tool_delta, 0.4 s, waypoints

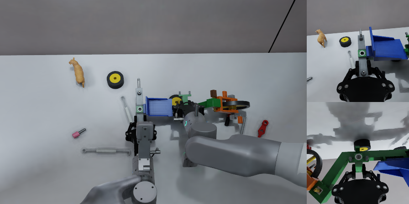R 96 960 461, -7 71 71, -100 -4 -6, 16. L -39 987 421, -7 27 96, 100 5 6, 20. Camera 1052, 0 90 44, 100 0 0

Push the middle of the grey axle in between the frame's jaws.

R500501500500500500484 L499500499500500500515
